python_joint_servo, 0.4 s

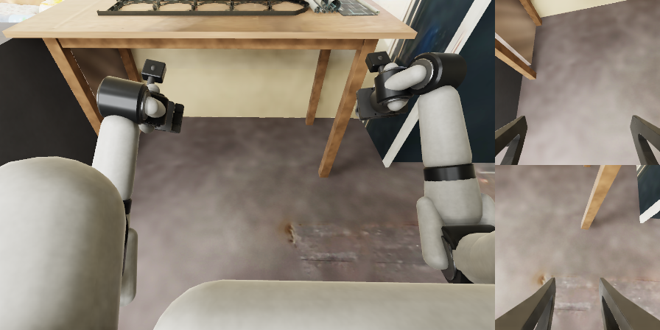R joints -16 16 5 -121 34 89 18, 604 -240 -105, 67 -5 -74, 6 -99 12, 38. L joints -5 21 9 -136 10 86 -2, 573 291 -108, 75 14 -65, -1 -98 -22, 89. Torso joints 268. Base. Camera 64 58 253, 69 1 -72, 2 -100 0
right.servo_j([-0.278, 0.271, 0.089, -2.106, 0.586, 1.560, 0.320])
right.gripper.move(0.038)
left.servo_j([-0.081, 0.365, 0.156, -2.367, 0.182, 1.505, -0.043])
left.gripper.move(0.089)
torso.move(0.268)
base.move(0.000, 0.000, 0.000)

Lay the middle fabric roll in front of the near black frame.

right.servo_j([-0.274, 0.252, 0.088, -2.072, 0.596, 1.560, 0.320])
left.servo_j([-0.054, 0.365, 0.153, -2.361, 0.182, 1.489, -0.043])
torso.move(0.308)
